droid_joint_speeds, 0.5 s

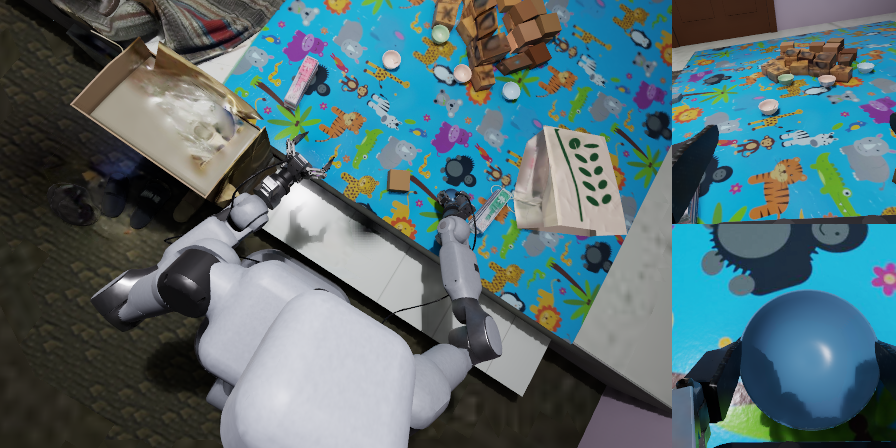R joints -25 54 -36 60 79 -16 24, 642 -301 40, 61 -5 -79, -7 -100 1, 78. L joints 100 -63 -28 -128 -18 6 -7, 427 208 347, 96 -16 -22, -17 -98 -4, 100. Camera 125 89 1253, 14 -5 -99, 54 -84 11

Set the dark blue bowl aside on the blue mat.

[0.00, 0.06, -0.01, -0.11, -0.03, 0.04, -0.06, 0.31, 0.00, 0.00, 0.00, 0.00, 0.00, 0.00, 0.00, 0.00]
